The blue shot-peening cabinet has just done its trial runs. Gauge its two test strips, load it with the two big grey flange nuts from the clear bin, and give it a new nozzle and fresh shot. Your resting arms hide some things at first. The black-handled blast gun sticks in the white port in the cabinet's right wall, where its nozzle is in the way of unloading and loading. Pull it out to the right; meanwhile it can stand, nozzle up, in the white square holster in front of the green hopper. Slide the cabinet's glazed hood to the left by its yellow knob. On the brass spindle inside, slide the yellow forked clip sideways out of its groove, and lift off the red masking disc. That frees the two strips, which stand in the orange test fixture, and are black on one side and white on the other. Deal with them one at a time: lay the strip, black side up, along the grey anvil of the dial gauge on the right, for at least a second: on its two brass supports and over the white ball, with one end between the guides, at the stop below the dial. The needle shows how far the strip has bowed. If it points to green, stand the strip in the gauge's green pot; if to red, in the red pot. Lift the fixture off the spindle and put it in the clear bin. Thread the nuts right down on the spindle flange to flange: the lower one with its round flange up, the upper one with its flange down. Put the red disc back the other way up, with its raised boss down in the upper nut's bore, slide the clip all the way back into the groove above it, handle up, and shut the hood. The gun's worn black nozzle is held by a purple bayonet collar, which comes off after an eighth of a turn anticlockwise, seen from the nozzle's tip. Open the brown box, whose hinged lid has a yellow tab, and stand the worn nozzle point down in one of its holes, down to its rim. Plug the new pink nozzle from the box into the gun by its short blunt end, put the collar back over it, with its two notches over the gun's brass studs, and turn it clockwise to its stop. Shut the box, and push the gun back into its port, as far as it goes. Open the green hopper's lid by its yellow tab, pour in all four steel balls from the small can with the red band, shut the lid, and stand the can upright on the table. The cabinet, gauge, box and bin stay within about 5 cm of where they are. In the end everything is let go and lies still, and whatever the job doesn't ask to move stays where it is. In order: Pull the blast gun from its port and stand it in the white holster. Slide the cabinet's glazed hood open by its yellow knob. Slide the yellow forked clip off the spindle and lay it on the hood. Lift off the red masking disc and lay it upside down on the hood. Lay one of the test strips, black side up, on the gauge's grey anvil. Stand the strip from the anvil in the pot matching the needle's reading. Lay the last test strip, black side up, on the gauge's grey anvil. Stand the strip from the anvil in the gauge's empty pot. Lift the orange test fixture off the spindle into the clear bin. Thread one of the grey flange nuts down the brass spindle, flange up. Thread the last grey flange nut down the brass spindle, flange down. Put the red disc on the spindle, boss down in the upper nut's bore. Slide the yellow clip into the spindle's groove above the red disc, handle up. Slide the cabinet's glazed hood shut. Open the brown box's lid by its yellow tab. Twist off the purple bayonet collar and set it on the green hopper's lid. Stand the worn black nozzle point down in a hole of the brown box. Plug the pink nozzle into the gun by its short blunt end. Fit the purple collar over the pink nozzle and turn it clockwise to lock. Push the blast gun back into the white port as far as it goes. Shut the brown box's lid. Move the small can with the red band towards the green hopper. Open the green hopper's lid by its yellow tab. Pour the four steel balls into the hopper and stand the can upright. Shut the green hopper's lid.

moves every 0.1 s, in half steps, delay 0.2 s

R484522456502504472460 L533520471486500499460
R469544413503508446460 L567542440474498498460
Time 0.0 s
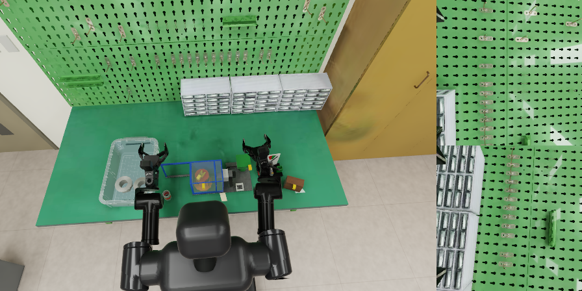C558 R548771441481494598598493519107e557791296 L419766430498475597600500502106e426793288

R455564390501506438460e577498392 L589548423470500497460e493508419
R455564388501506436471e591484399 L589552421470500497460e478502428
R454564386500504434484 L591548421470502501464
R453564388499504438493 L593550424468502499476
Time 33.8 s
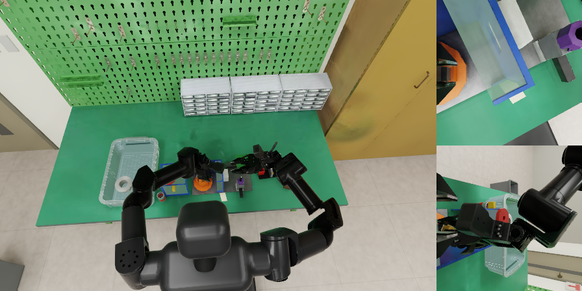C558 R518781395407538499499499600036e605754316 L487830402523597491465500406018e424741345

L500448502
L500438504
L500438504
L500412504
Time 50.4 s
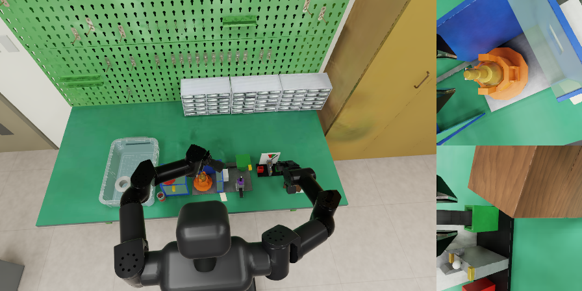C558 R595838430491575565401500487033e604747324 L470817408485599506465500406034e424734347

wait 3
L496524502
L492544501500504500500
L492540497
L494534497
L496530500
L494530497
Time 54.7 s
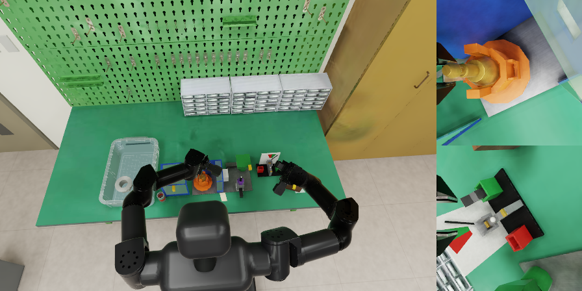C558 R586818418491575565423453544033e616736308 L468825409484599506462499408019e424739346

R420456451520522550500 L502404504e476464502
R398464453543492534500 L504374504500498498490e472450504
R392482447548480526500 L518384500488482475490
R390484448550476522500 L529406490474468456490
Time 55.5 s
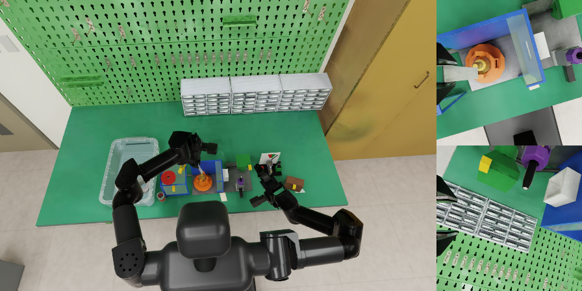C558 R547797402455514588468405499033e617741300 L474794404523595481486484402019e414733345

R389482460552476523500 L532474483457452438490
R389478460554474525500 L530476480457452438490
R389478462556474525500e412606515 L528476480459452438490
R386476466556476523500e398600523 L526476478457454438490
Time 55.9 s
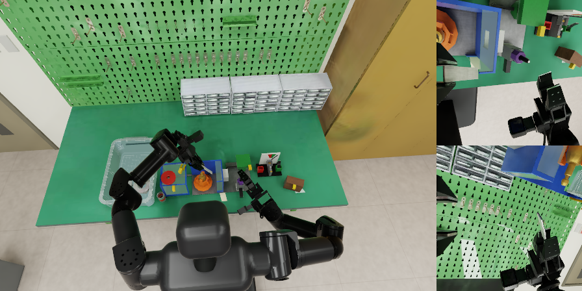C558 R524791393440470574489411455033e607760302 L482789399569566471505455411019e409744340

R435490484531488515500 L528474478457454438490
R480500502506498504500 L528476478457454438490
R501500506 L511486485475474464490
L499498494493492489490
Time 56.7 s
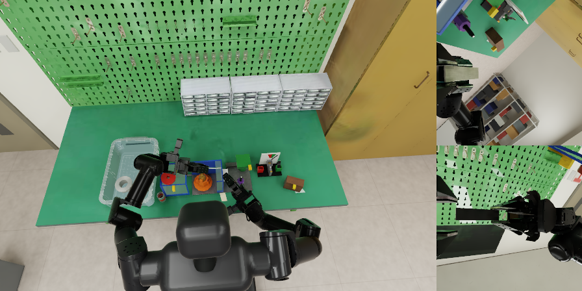C558 R509788389437448558504424435033e594773304 L488784394598516490506425434019e405765326

L500496500
hold
hold
hold
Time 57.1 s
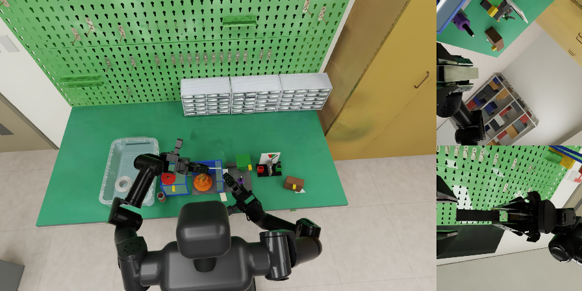C558 R510788389437448558503424435033e594773305 L488784394598516490505425434019e405765326

R487490513
R478482524
R474476526
R476480522
R487490511
R481484516
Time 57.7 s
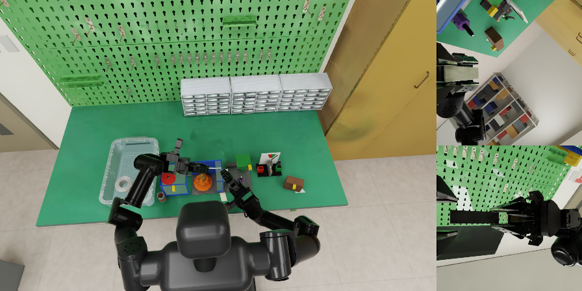C558 R506785394437448558503424435033e592774308 L488784394598516490505425434019e405765326

R470478526
R476480518502498502473
R490492505502498502473
R498500500500498500483
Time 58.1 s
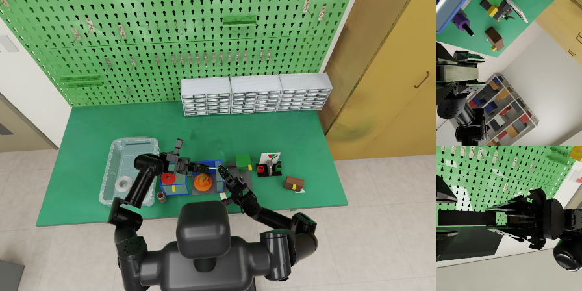C558 R502781397437447557504424435024e591774310 L488784394598516490505425434019e405765326

R498500500498500500489
R498500500500500500489
R498502500500500500489
hold
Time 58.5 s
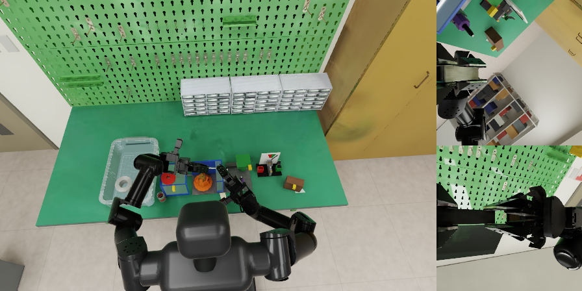C558 R501781397437447557504424435019e590774311 L488784394598516490505425434019e405765326

hold
hold
hold
L500500500500500500516
L500500500500500500516
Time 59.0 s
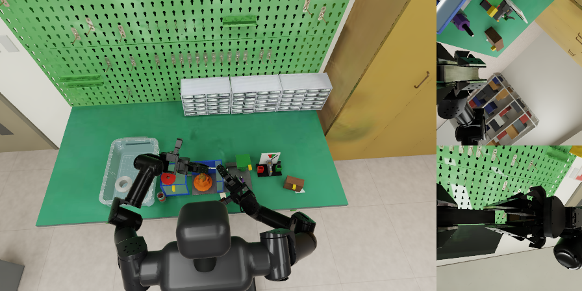C558 R501781397437447557504424435019e590774311 L488784394598516490505425434019e405765326

L502500500500500500513
hold
hold
hold
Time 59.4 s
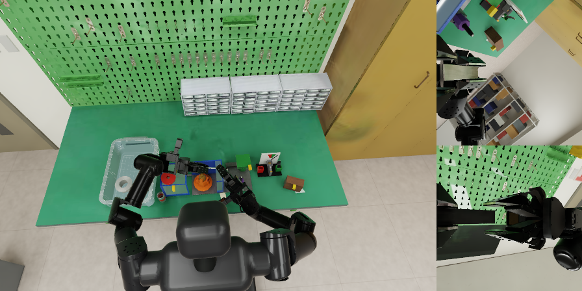C558 R501781398437447557504424435019e591774310 L488783394598516490505425434033e405765326

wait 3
R550508504489504509490
R600516507480508518490
R613534516461518533490 L470486503
R599544518444522549490 L439470505
R587546511439522557490 L453478508
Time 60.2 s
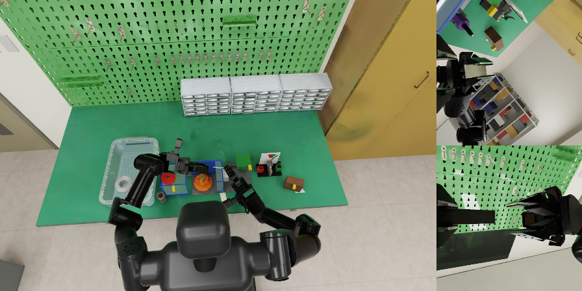C558 R517785400449449570511416447019e595772305 L487783394598515489505425434034e404764326

R591544514439524555490 L486490505
R589544514439526553490
R589542514439524553490
R589542514439524555490
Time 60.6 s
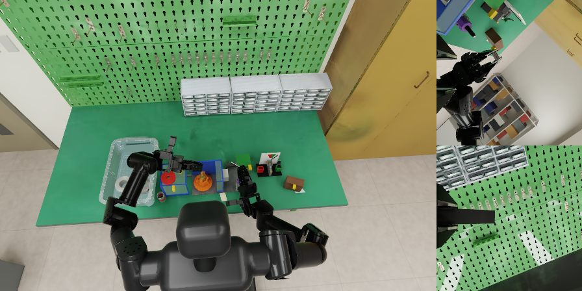C558 R535795404482474595543411484019e600771296 L481780395598516490506425434034e401762326

R591538514441526553490e522484460
R589538514441526553490e517486465
R591540514441526555490
R591536516441524553490
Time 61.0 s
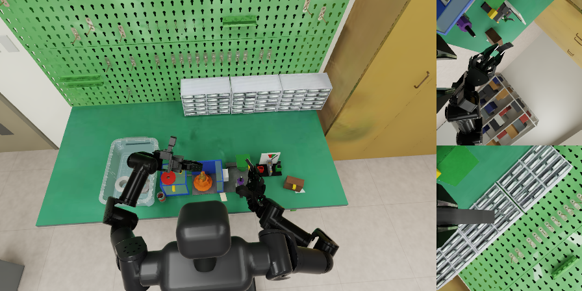C558 R554806407502518598575435510019e604768290 L481780395598516490506425434034e401762326

R593532518441526553490
R592528522443526553490
R594528528445528554490
R571552542461522539490e475516562
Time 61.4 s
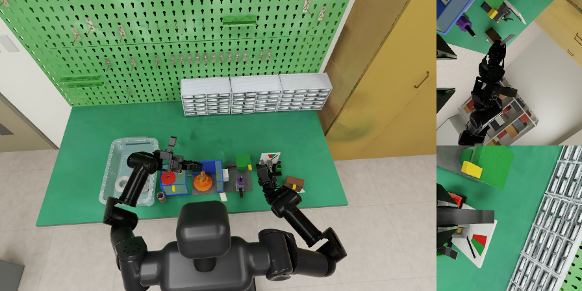C558 R571817408501562579596477516019e605766291 L481780395598516490505425434034e401762326

R545576558478514524490
R511588541489506511490
R501574530
R493540515
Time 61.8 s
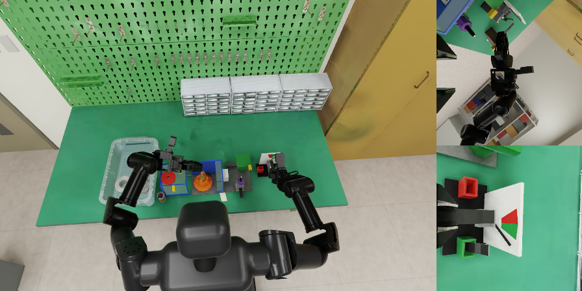C558 R582832416496577564600499507019e601769300 L481780395598516490505425434034e401762326

R496512506
R499494506
R500494504
R500496504
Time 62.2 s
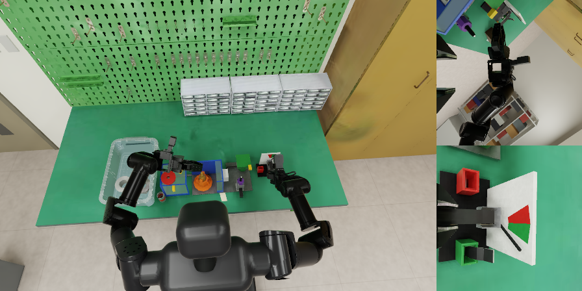C558 R581838417496577564600499507019e598771303 L481780395598516490505425434034e401762326

R500496504
R500496502
hold
hold
R500506502
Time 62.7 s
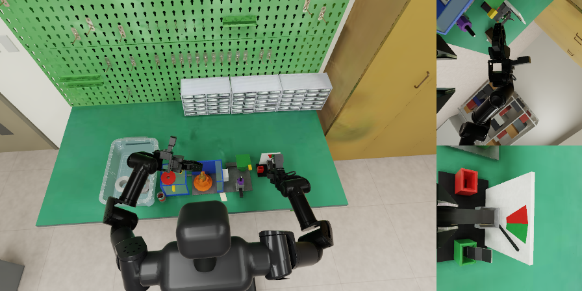C558 R581837418496576564600499507019e598771303 L481780395598516490505425434034e401762326

R499514506502502502490
R499518506
R498518502
R498510502
R498510502
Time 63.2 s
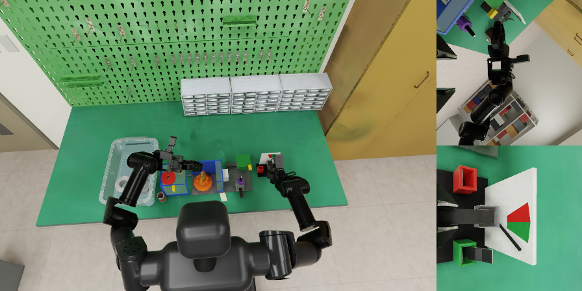C558 R581840419496576565600500506019e597771304 L481780395598516490505425434034e401762326

R498512502
R499510506
R499506510
R497500510500500500516
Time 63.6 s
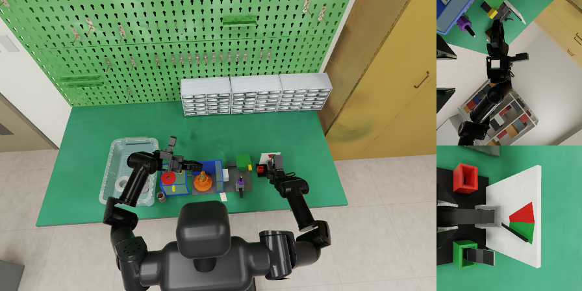C558 R581842419496576565600500507019e596772304 L481780395598516490505425434034e401762326

R498500504500500500516
R498500500500498500513
hold
hold
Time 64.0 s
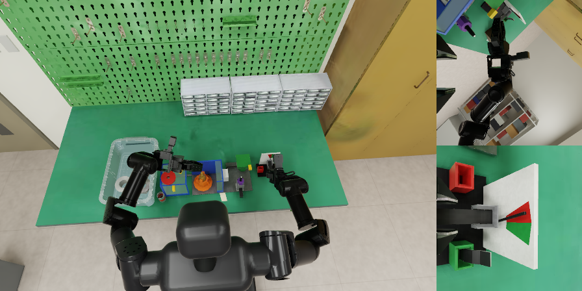C558 R581842420495576565600500507033e596772305 L481780395598516490505425434034e401762326

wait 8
Le482476504
Le463454511
L492510503e459438515
L494510503e464432517
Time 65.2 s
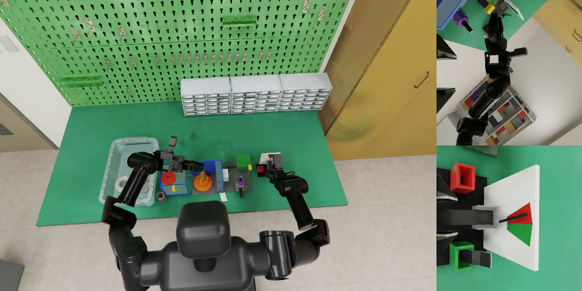C558 R581842420495576565600500507033e596772305 L482779395598514489504425434034e399758327

L487510511501496506500e466424517
L480506518504492504500e468420517
L478496522504492502500
L480498518500492500500
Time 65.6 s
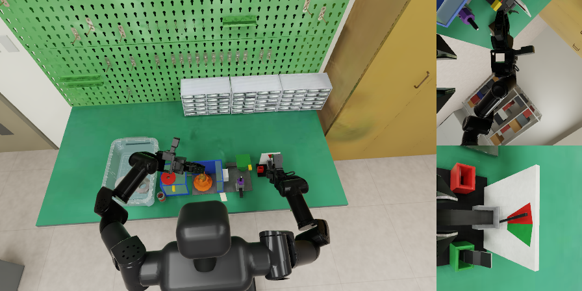C558 R581842420495576565600500507033e596772305 L483780393598516486503425434034e394750329

L487496515500492498500e483460507
L493498507e487464507
L492508501
hold
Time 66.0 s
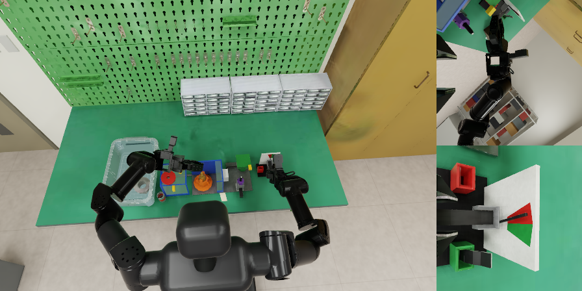C558 R581842420495576565600500507033e596772305 L481780395598516489505425434034e392745330

hold
hold
hold
hold
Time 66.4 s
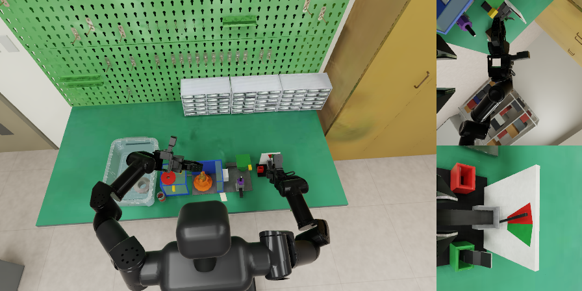C558 R581842420495576565600500507033e596772305 L481780395598516490505425434034e392743330

hold
hold
hold
hold
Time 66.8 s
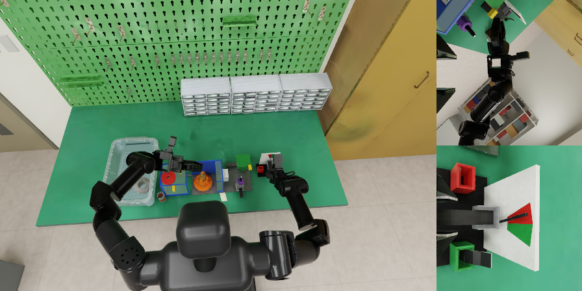C558 R581842420495576565600500507033e596772305 L481780395598516490505425434034e392743330

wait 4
R500500500500500500473
R500500500500500500473
R500500500500500500482
R500500500500502500489
R500500500500500500489
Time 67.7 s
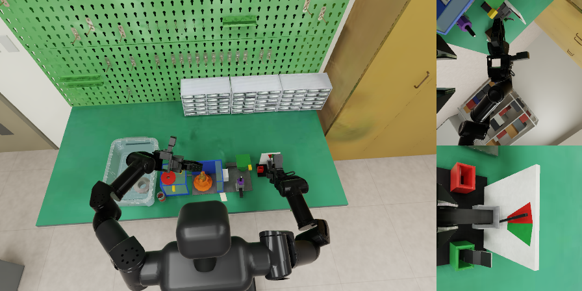C558 R581842420495576565600500507019e596772305 L481780395598516490505425434034e391743330

R498500500500500500489
hold
hold
hold
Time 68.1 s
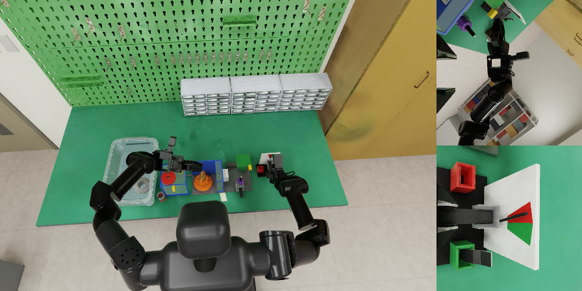C558 R581842420496576565600500507019e596772305 L481780395598516490505425434034e391743330

hold
R500486498 L496524504501486534500
R501472494 L490548505504470569500
R499446486501484486490 L488540499508470575500
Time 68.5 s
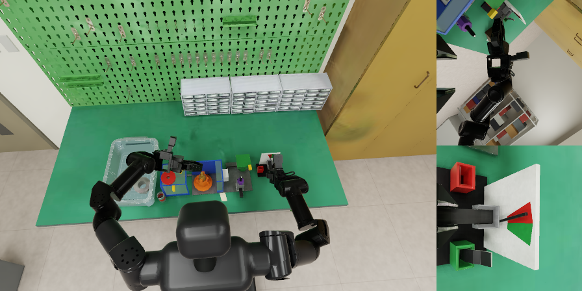C558 R581841420496576565600500507019e597771305 L480784396596527496518426435034e390741330

R498432476502466472490 L492534497506474569500
R501454486502476480490 L498518496504486545500
R499476494501462466490 L502520496502486542500
R496490498500468472490 L498520500503486534500
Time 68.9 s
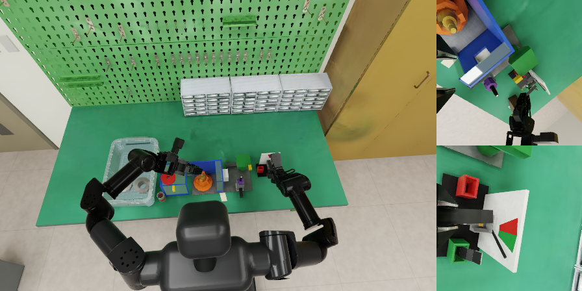C558 R580831417495576565597488521019e603765304 L477792397572568515561447441034e388736329

R494476503503458464490 L503524494503486540500
R498484504502468472490 L494524499501486536500
R494476503505458462490 L504530494502486544500
R496484504502468472490 L494526501503486536500
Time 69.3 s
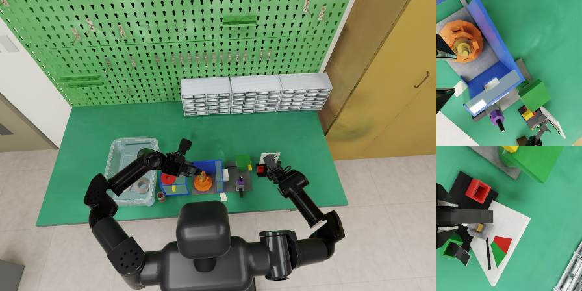C558 R579829416495577564583467546019e607758306 L476797397548585523581469450034e392734333

R492478503503458464490 L502536496502484546500
R492472503505436446490 L492572503503482540500
R486466503503426438490 L511602493500496520500
R489468507503426438490 L497574494497498508500
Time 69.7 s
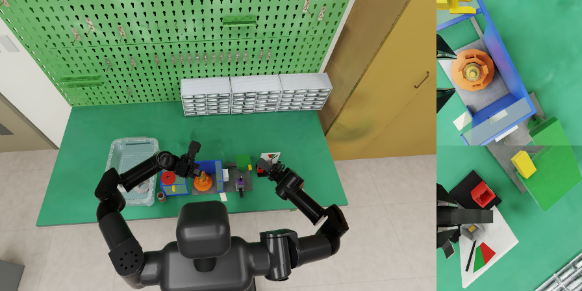C558 R576826416495577563547446569019e610751309 L475806399516594531592497461034e399735338

R487470511505426440490 L503528490
R490484521505428440490 L504502498
R493494534505428438490
R492500542505428438490
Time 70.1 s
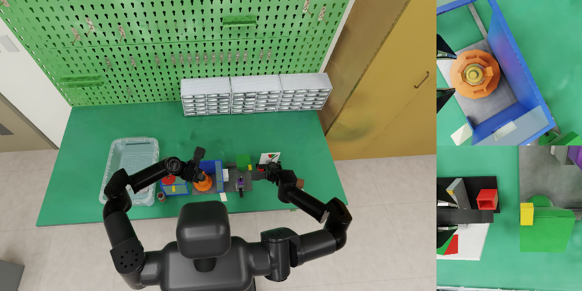C558 R572821417495578562478438575019e612744312 L474815398512595530593500462034e403739339

R488500545505428440490
R488498547505428440490
R488496547505428440490
R486494547505428440490
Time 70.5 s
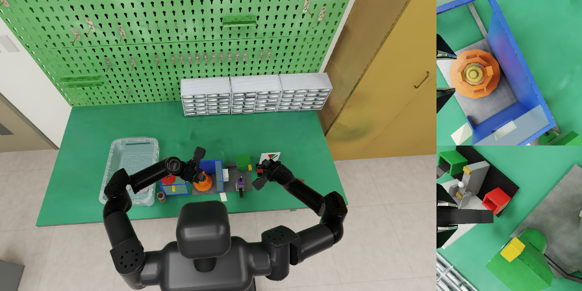C558 R569823424496578562419461544019e609742320 L474815398512595530593500462034e403739339

R484494547505428440490
R487506535504452458490
R492520521504474476490
R497518506501488490490
